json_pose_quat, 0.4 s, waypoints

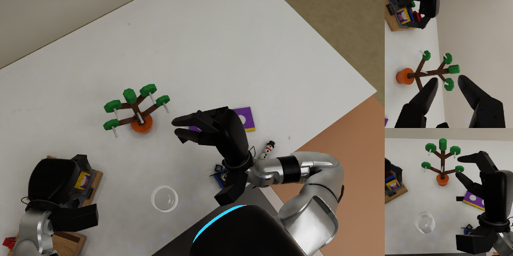R 292 -49 231, 78 61 -16, 28 -10 96, 33, tips -4 77 146, 1 126 143, -47 55 75. L 352 220 72, -1 0 -100, 65 -76 -1, 52, tips 13 71 136, 15 140 133, 55 59 66. Camera 116 21 765, 28 -17 -95, -54 -84 -1
{"right": {"position": [0.292, -0.049, 0.231], "rotation": [0.207, 0.418, 0.637, 0.614], "gripper": 0.033, "thumb": [-0.004, 0.077, 0.146], "index": [0.001, 0.126, 0.143], "middle": [-0.047, 0.055, 0.075]}, "left": {"position": [0.352, 0.220, 0.072], "rotation": [0.002, -0.937, -0.348, 0.006], "gripper": 0.052, "thumb": [0.013, 0.071, 0.136], "index": [0.015, 0.140, 0.133], "middle": [0.055, 0.059, 0.066]}}

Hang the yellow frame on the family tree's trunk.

{"right": {"rotation": [0.207, 0.419, 0.636, 0.614], "gripper": 0.062, "thumb": [-0.004, 0.068, 0.147], "index": [0.000, 0.133, 0.144]}, "left": {"rotation": [0.003, -0.938, -0.347, 0.007], "gripper": 0.034, "thumb": [0.013, 0.076, 0.135], "index": [0.014, 0.136, 0.133]}}
